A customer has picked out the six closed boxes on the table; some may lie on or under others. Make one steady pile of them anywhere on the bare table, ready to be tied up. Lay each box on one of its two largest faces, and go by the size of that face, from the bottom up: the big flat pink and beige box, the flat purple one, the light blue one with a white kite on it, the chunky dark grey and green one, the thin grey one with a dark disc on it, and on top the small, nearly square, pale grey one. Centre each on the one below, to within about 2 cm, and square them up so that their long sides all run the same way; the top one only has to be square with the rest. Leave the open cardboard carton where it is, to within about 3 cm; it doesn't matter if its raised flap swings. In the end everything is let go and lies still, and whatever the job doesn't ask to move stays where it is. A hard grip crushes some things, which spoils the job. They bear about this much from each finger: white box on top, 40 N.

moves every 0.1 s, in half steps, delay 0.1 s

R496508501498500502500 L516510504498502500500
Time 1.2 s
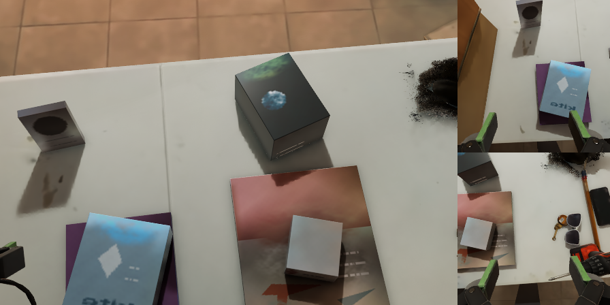C564 R600687314499590544600497509090e598639166 L419683298495587548600501509091e451640151

R490518502495502503500 L531518509496502497500
R481532503493504505490 L555534514493504495491
R477538507493504505490 L566540520491506495491
R471548508491504507483 L587552525489508494484
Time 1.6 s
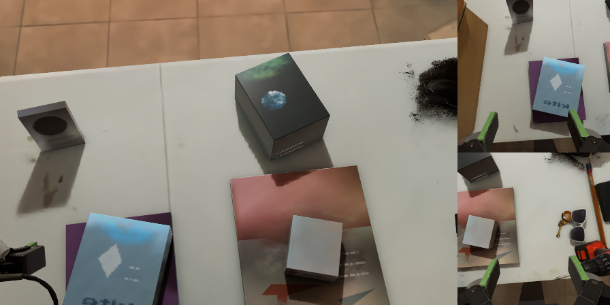C564 R597693314497592540600501507080e598637168 L429689300499590544600498506081e448637154

R466554509491504509492 L599558531487508494491
R464558509489504508484 L603562531487508494484
R465558507489506508491 L601560531487508492491
R465556507489506508482 L601558529487508492484
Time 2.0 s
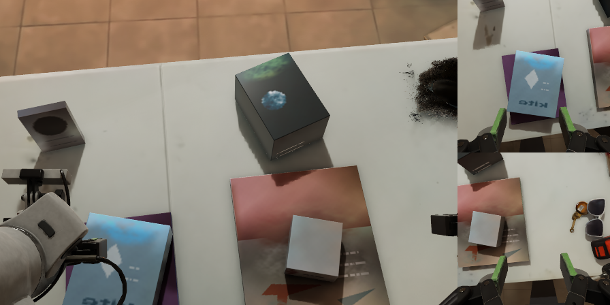C564 R591705315492594532600507503067e599631175 L450702306506594534600494499063e444627165

R464556509489506508487 L603560529487508492491
R464558509489506508482 L603560531487508494485
R464558509489506508488 L603560531487508492491
R464556509491504509482 L603558531487508492484
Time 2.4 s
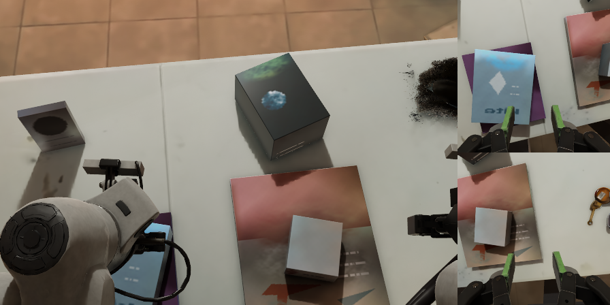C564 R583718316487596524599514498047e600624186 L472715311513596524599489494045e442618184

R466556509491504509489 L601560531487508492491
R466556509489506508482 L603560531487508494485
R464558509488506510490 L603560531487508492492
R464556511488506510482 L603560529485508492485
